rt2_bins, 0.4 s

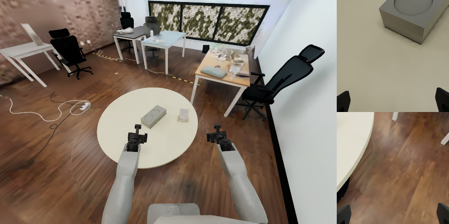R 590 -302 143, 78 -9 -62, 2 -99 16, 89. L 588 283 136, 76 8 -64, -2 -99 -14, 89. Base. Camera 159 63 885, 66 -1 -75, -1 -100 1

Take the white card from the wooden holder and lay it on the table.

0 128 128 128 128 128 128 2 128 128 128 128 128 128 2 144 128 130
